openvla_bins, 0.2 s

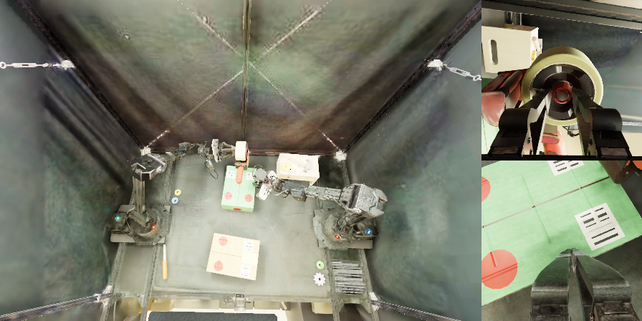R 70 123 1099, -64 0 77, 47 -79 39, 0. L -27 -50 1073, 99 7 -10, -5 -55 -83, 24. Camera 1137, 1 -44 -90

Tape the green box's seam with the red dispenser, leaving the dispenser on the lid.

127 127 127 128 128 128 0 128 128 128 129 128 128 0
